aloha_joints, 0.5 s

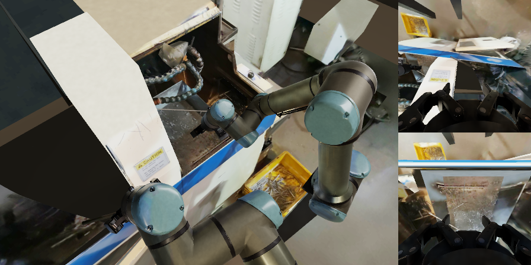R joints 97 -69 124 -168 -99 15, 552 -123 178, 39 -10 -92, 17 99 -3, 88. L joints 73 -126 111 -103 -82 -14, 375 347 562, 47 2 -88, -1 100 2, 87. Camera 95 403 1264, 36 -39 -85, -74 -67 0
[1.282, -2.200, 1.945, -1.800, -1.428, -0.241, 1.00, 1.686, -1.211, 2.169, -2.927, -1.721, 0.258, 1.00]

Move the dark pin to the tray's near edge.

[1.282, -2.200, 1.945, -1.800, -1.428, -0.241, 1.00, 1.682, -1.141, 2.110, -2.897, -1.755, -0.070, 1.00]
